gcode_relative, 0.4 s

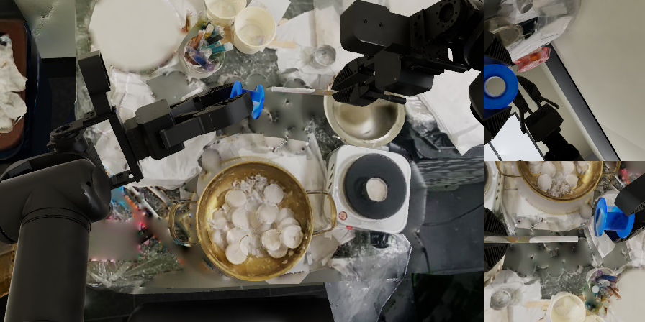R 402 -88 171, -2 29 -96, 100 -5 -4, 7. L 386 63 179, 34 -93 14, -53 -7 84, 47. Camera 160 190 877, 19 -17 -97, -3 -99 17

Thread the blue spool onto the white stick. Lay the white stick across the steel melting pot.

T1 G91 G1 X-2.8 Y-5.7 Z13.3 A-0.1 B0.6 C0.5 S0.0
T2 G91 G1 X9.5 Y-9.1 Z4.9 A-4.7 B1.9 C2.4 S1.5
